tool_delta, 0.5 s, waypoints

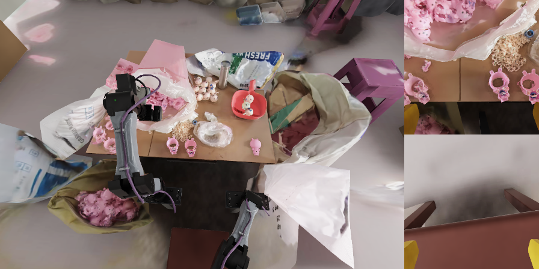R -28 1033 -281, -4 99 -13, -98 -1 21, 88. L -228 618 440, 1 88 47, 100 1 -5, 93. Camera 1336, 1 87 49, 100 -2 0

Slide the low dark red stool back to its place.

R512487521503495488501 L500500500
